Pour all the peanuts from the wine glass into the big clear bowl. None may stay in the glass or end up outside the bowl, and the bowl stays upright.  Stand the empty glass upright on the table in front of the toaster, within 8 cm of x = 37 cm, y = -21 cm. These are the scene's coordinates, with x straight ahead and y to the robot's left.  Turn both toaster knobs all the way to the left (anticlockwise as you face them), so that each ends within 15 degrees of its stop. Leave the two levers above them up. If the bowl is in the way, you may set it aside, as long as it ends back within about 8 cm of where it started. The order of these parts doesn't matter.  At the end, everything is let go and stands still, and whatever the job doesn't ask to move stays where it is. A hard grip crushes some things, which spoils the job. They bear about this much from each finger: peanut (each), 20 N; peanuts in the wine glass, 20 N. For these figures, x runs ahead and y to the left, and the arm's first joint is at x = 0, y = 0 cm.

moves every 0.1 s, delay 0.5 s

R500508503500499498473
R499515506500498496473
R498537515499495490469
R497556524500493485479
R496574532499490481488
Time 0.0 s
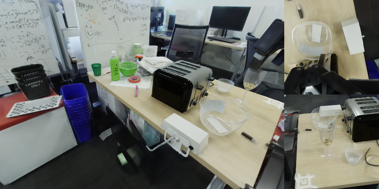C532 R578533331491597521408500462089e673460238

R495584537499488479500
R495589538497487480500
R494591537496486481500
R494583532495486485500
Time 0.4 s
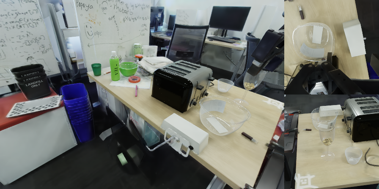C532 R578537332495598520408503460063e670458240

R492575529495487488500
R490556522495491492500
R490541517496494495500
R490523512498497498500
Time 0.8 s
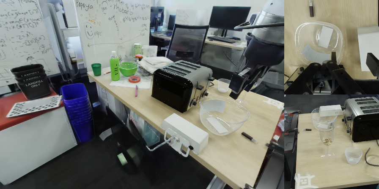C532 R579559340511597522415521451055e653447254

R491511510
R493503508
R495499507
R497499507
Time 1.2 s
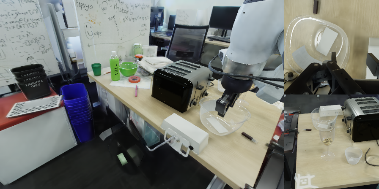C532 R579580346522596519426529439055e636443274

R498499506
R499500505
R499501504
R499501502
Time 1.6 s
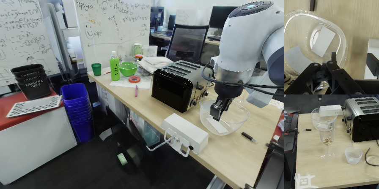C532 R577584347523596517428529437055e631443282

hold
hold
hold
hold
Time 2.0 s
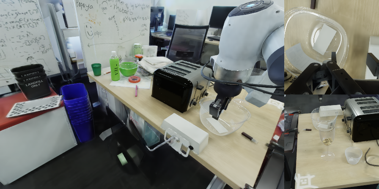C532 R577584349522596519428529438055e631443282

hold
hold
R501503501
R502507501
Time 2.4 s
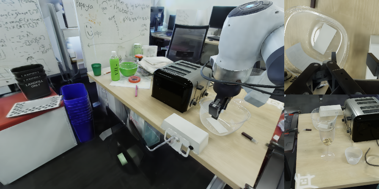C532 R577584349522596519427529438055e631443282

R505516503
R508525505
R510531505499499500495
R511535504499499500495
R510530502499500500488
R508525502499501500492
R506517501499501501490
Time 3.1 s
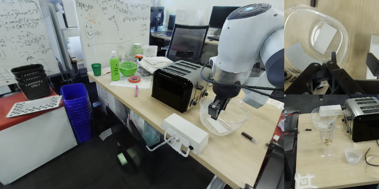C532 R577586350522595520428530438055e630443284

R504510502
R503505503
R503501503
R502500503
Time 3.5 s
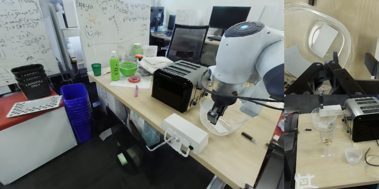C532 R579595351522595520428530437046e627445293

R502500503
R502500503500500500461
R502500502500500500461
R501500501500500500463
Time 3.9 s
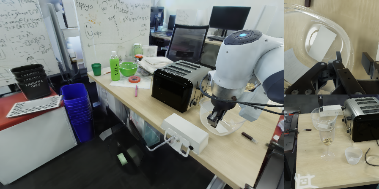C532 R580598351522596519428529437040e626446297

R501500500500500499473
R500500499500499499482
R500500498500499499489
R500500498500499499489
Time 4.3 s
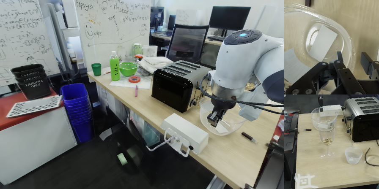C532 R580598352522596519428529437032e626446297

R500500498500500500489
hold
hold
hold
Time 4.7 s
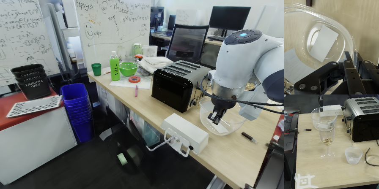C532 R581598352522596520428529437012e626446297

hold
R501497498
R501494498
R501486495
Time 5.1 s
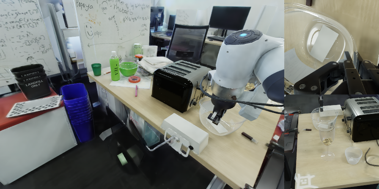C532 R580598352522596520428529437012e626446296

R501478493
R504476476
R508476461
R512480444
R515482435
R514485433502498498490
R512486434502499498490
R505490438
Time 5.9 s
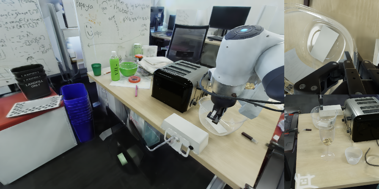C532 R579596350521596518427527438012e627445293

R497493440
R492498447
R490502452
R495509469
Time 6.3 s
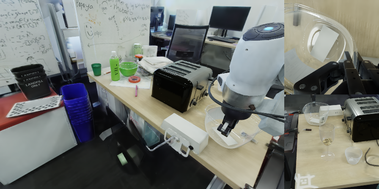C532 R579593331521596517428527437012e631443280

R500515483
R503517493
R502518498
R501514501
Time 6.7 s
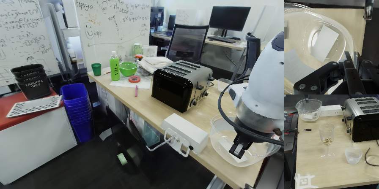C532 R576592313521596519429528436012e635443271

R499510502
R498506503
R497503503
R498503503
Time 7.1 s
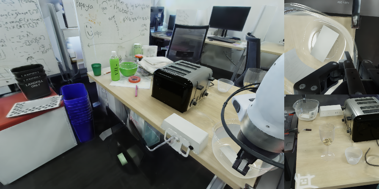C532 R575595306522595520429530437012e633443271

R498502502
R498502502
R498502501
R499502500
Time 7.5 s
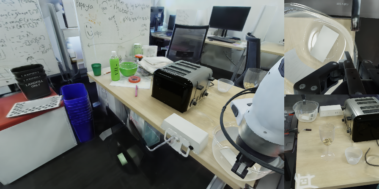C532 R576598306523595519428530437012e630443274

hold
hold
hold
hold
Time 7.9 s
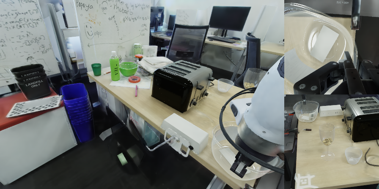C532 R575598307522595520428530437012e630443274

R500501499499500500531
R500501499499500500531
R500501499500500500530
R501500500500500500521
R501498502501500500512
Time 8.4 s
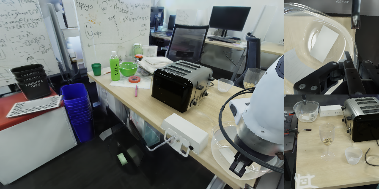C532 R575598307522595520428530438012e630443274

R500497502
R500497503
R501497503
R501497503
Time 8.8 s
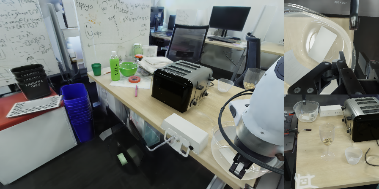C532 R575599306522596518428529437034e629443275

R501497502
R501497502
R502498502
R503499501
R502495499
R501490498
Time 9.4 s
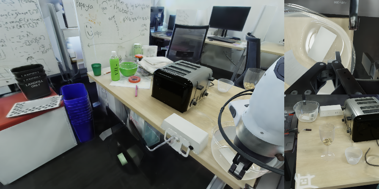C532 R575599306522596518428529437042e629443275

R498477495
R494465491499501499500
R490460495495511499500
R487459502491521499500
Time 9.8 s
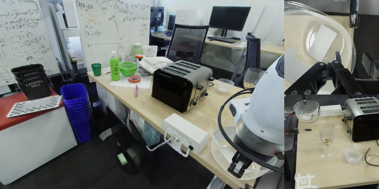C532 R574598307521596519428529437042e630443274

R488467511486534499500
R489476517481543499500
R492486523478549499500
R493494526477552499500
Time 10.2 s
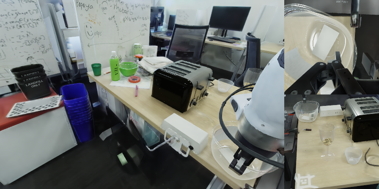C532 R574593307523595519426530440042e633443270

R494501528475553499500
R494505528475553499500
R493506529474553500500
R491505530473553500500
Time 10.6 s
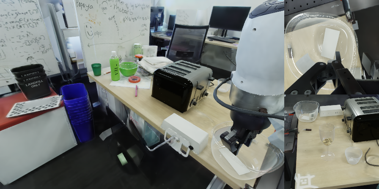C532 R573582312527596503410526465042e638443269

R489504531473553501500
R487504532473553502500
R486505534473552504500
R486507535473552505500
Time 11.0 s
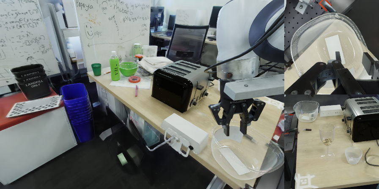C532 R574580322519594472403523511042e633443280

R487510538473552506500
R488513541473552506500
R489517544473552507500
R490520546474552508500
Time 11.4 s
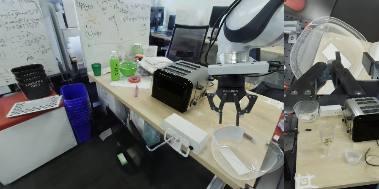C532 R575581332496585447421529554042e630445295

R491523548475552509500
R493524549475552509500
R496525551475552509500
R498526552476552509500
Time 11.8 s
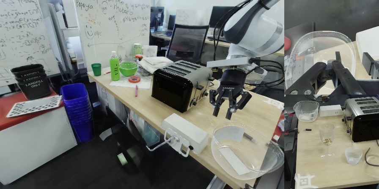C532 R575583343461570440455542579042e630448308

R501526553476552510500
R503526553476552510500
R506526553476552510500
R508525553477553510500
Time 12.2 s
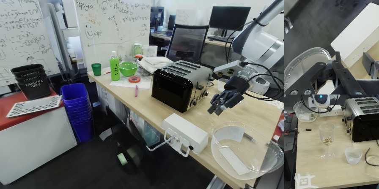C532 R574589356428554456495559581042e633454320

R508523549479549510500
R508520543482544509500
R506516532486533507500
R505512523490525506500
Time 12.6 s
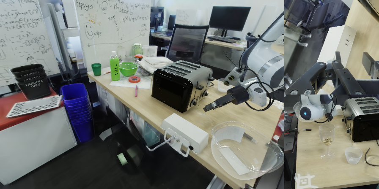C532 R575597372409541489527576559042e636460330

R504508513493515504500
R503505507496510502500
R503504504498506501500
R502503502499505501500
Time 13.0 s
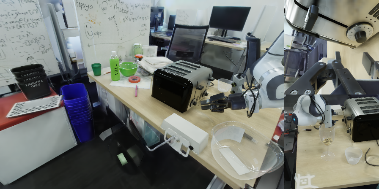C532 R578603387410535526541588526042e637465336

R501503501499504501500
R501504501499504501500
R501504500499503500500
R501503499
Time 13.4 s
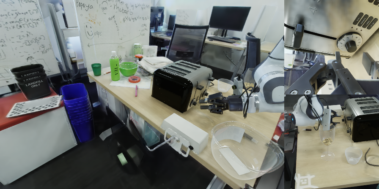C532 R578604391413534536541590515042e637467337

R501502499
hold
hold
hold
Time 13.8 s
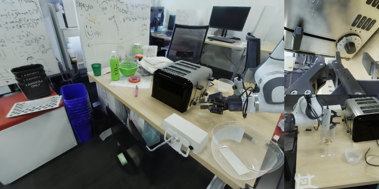C532 R579604391414533538540591513042e637467338

hold
R498501502
R497501503
R494502505
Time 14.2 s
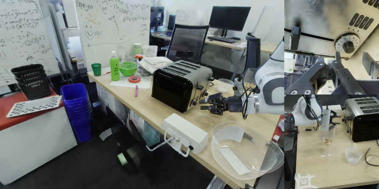C532 R579605391414533539540591511042e638467338

R492504508
R490505510
R489507512
R489508512
R489509511
R491509509
R492508508
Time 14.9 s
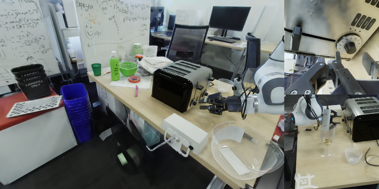C532 R578605391414533539540591512042e637467338

R494507506
R495507505
R496506504
R496506503
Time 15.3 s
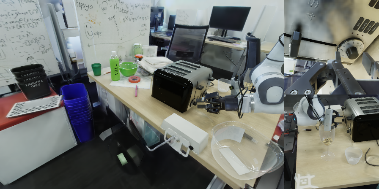C532 R576605394414532540540591512042e637468339

R496505503500499499460
R497503502499499499460
R500502501499500500461
R502501501499500500471
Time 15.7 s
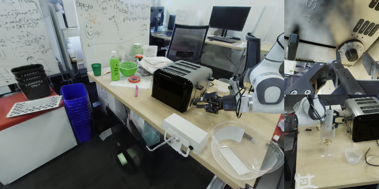C532 R575606395414532540540591512042e637469340

R503500501499500500477
R503500501499500500477
R503500501499500500477
R503500501
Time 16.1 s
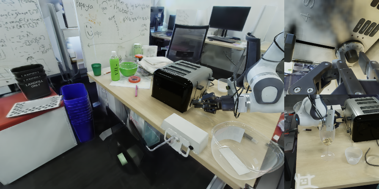C532 R573607395414533539541590513027e636470340

R503500501
R503500501
R503500501
R502500501504499498490
R502500501509498496490
R501501502521495490490
R500501502532494485490
R500501503540493481490
R499501503543492479490
R500500502545491477490
R500500502545491476490
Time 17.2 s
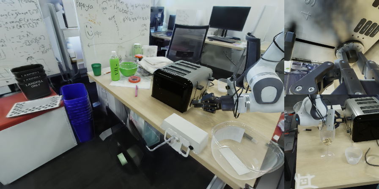C532 R573607395414534539543589518023e635470340

R500499501546491474490
R500499501546492474490
R501498500544492474490
R500498500542492474490
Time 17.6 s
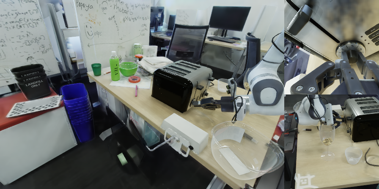C532 R573607396417534544554567551022e632469339

R500498499533494479490
R500498499525495484490
R500498499516497491490
R500498498509497495490
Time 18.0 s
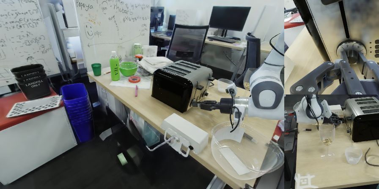C532 R573608396422533553561523576023e628469338

R500498498505498498516
R500498498504499500516
R500498498503499500516
R500498498502499501510
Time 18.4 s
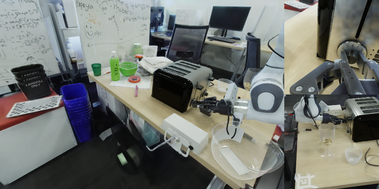C532 R573608396425532559557486581024e624469337

R500498499
R500497499
R500498499
R500498498
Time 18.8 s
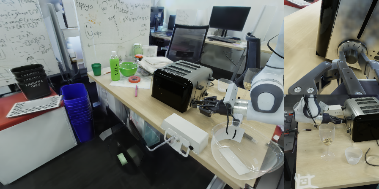C532 R573608396426531559556480581033e624469337

R500499498
R500499498
R500499498
R500499498
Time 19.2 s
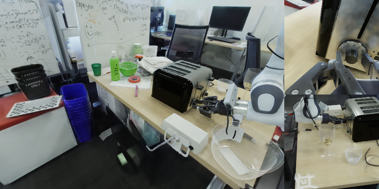C532 R573608396425530559556479580039e624470338

R501499497493501505500
R502499497486502509500
R502499498472505518500
R503498500460507525500
R504499503451509529500
R502498507447511530500
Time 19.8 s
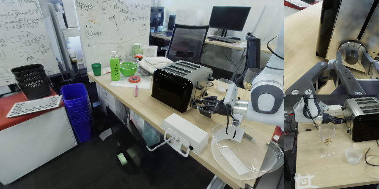C532 R573607396425530559555480581039e624470338

R501498508445512529500
R500498508444512529500
R500498506447512526500
R501498506450512523500
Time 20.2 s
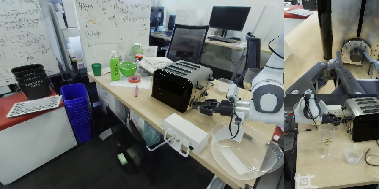C532 R573608394421531553559512580039e626470338

R501499506461509517500
R500500506470507512500
R500501507482505506500
R500502507489503502500
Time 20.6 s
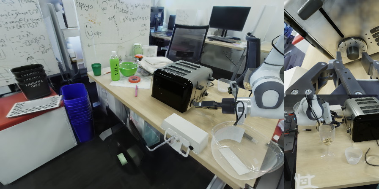C532 R573607394416532544553566553039e631470340

R499502506494502500461
R499501506496501500461
R500501507497501499464
R500501507498501499473
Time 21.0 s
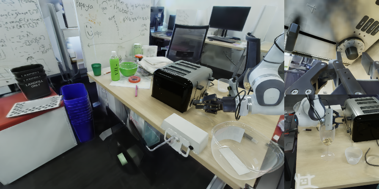C532 R574607394414532539541589519039e634470340

R500500507498501499479
R500500507498501499479
R500500507499501499479
R500500507
